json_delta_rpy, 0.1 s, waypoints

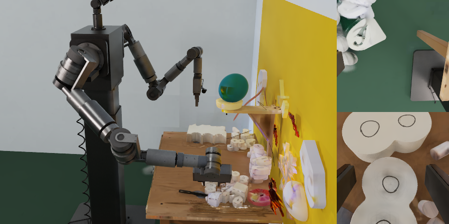R 547 -338 30, 0 62 -79, 100 0 0, 53. L 456 410 141, 1 -4 -100, -2 -100 4, 80. Camera 522 -1838 896, -10 93 -34, 99 10 0

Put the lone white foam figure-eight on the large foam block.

{"right": {"position": {"x": -0.6, "y": 3.8, "z": -4.9}, "rotation": {"roll": -0.1, "pitch": 0.2, "yaw": 0.4}, "grip": 0.59}, "left": {"position": {"x": -0.4, "y": 0.2, "z": -0.3}, "rotation": {"roll": 0.0, "pitch": 0.1, "yaw": 0.0}}}
